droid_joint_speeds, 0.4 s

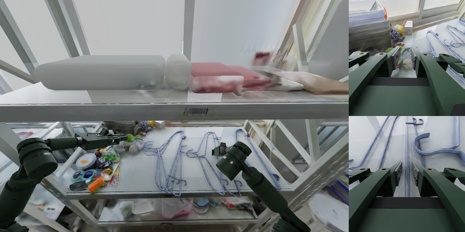R joints 130 -97 46 96 -6 -107 -131, 586 -269 21, 58 -9 -81, -15 -99 0, 23. L joints -107 -72 117 -138 -19 87 -15, 600 290 152, 72 -41 -57, -49 -87 0, 26. Torso joints 246. Base. Camera 107 0 622, 83 0 -55, 0 -100 0

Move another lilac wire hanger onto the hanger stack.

[-0.01, 0.00, 0.00, 0.00, -0.01, 0.01, 0.00, 0.74, 0.00, 0.00, 0.00, 0.00, 0.00, 0.00, 0.00, 0.69, 0.000, 0.000, 0.000, 0.000]
